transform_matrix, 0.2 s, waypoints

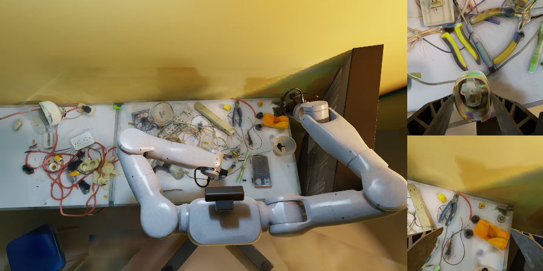R 459 -300 325, 55 15 -82, 25 -97 -1, 82. L 200 23 124, 0 0 -100, -26 -97 0, 43. Camera 7 51 1341, 31 0 -95, -3 -100 -2
right matrix: 0.800 0.251 0.546 0.459 0.202 -0.968 0.149 -0.300 0.566 -0.009 -0.825 0.325; gripper: 0.082
left matrix: 0.966 -0.259 -0.002 0.200 -0.259 -0.966 -0.003 0.023 -0.001 0.004 -1.000 0.124; gripper: 0.043

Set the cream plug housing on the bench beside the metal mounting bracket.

left matrix: 0.993 -0.114 -0.015 0.210 -0.114 -0.993 -0.016 0.051 -0.013 0.017 -1.000 0.121; gripper: 0.000
